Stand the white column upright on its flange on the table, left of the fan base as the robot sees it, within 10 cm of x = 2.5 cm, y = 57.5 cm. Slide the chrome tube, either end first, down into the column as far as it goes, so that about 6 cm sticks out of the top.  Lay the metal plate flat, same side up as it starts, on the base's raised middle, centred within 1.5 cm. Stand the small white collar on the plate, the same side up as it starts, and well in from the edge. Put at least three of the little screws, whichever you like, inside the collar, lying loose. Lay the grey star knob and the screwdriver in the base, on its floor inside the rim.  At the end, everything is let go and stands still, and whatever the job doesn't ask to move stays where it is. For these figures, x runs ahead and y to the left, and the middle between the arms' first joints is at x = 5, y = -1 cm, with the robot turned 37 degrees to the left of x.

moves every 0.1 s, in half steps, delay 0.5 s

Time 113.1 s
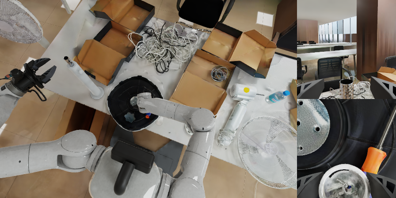C572 R489758322498598518599501511047e552661277 L387649345575493565565500424059e368615241

R470508526
R475506521
R482504513
R491510506
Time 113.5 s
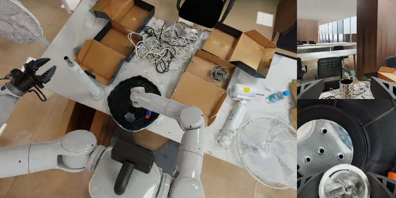C572 R480759329498598518599501511047e542663279 L387649345575493565565500424059e368615241

R494514503
R498516500
R498512500
R498512500
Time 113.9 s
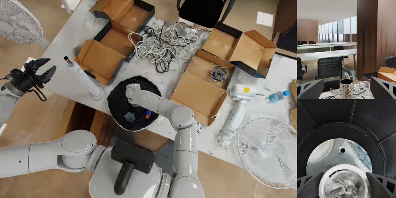C572 R475760334497598518599501511047e534665280 L387649345575493565565500424059e368615241

R498512500e495520495
R498512500e497522494
R498508500
hold
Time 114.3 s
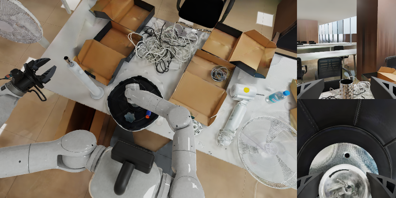C572 R475763335497598518599501510047e532667280 L387649345575493565565500424059e368615241

hold
hold
hold
R500500498500500500518
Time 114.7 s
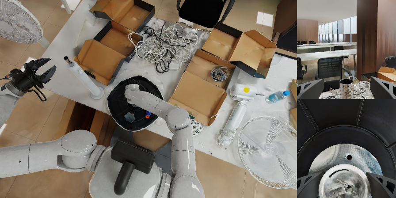C572 R474765335497598518599501510047e531669279 L387649345575493565565500424059e368615241

R500500498500500500518
R500500498500500498515
hold
hold
hold
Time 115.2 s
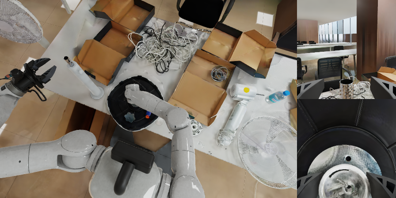C572 R474765335497598518599501511048e531669279 L387649345575493565565500424059e368615241

hold
R503458493
R504418487
R501394473
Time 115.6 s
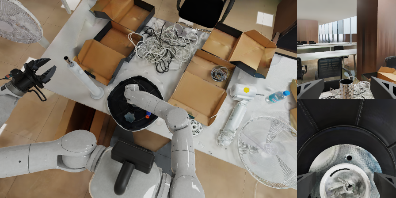C572 R474765335498598518599500511063e531668279 L387649345575493565565500424059e368615241

R504392455
R500436469
R499480492
hold
hold
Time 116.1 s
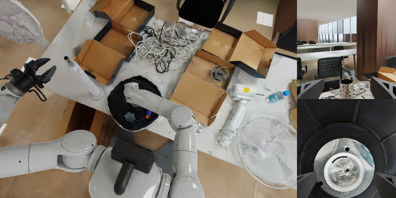C572 R475752331499598517600500510063e536664280 L387649345575493565565500424059e368615241

hold
hold
hold
hold
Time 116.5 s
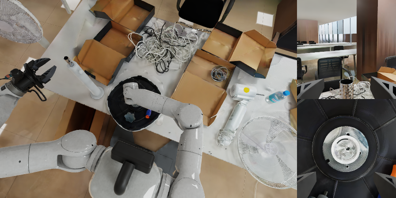C572 R475744327498598518599500511063e541658280 L387649345575493565565500424059e368615241

hold
hold
hold
hold
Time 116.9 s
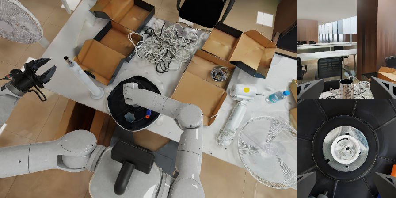C572 R475744327498598518599500511063e541658280 L387649345575493565565500424059e368615241

hold
hold
hold
hold
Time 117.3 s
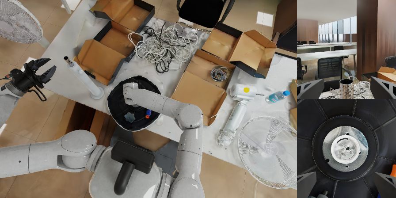C572 R475744327498598518599500511063e541658280 L387649345575493565565500424059e368615241

done
